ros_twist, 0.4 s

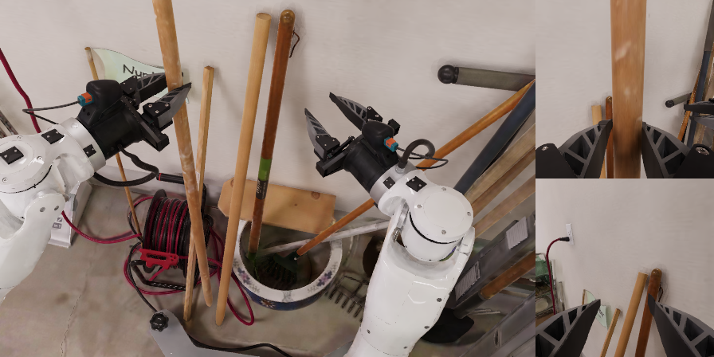R 562 -85 1110, 73 68 -7, 67 -74 -4, 51. L 532 135 1174, 79 -59 -15, -59 -81 6, 28. Camera 100 -62 1784, 44 7 -90, 15 -99 0

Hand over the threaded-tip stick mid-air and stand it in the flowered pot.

right_twist: {linear: {x: 0.011, y: 0.038, z: 0.095}, angular: {x: 0.03, y: 0.01, z: 0.00}}
right_gripper: {position: 0.050}
left_twist: {linear: {x: 0.085, y: -0.185, z: 0.134}, angular: {x: -0.04, y: -0.06, z: -0.19}}
left_gripper: {position: 0.000}
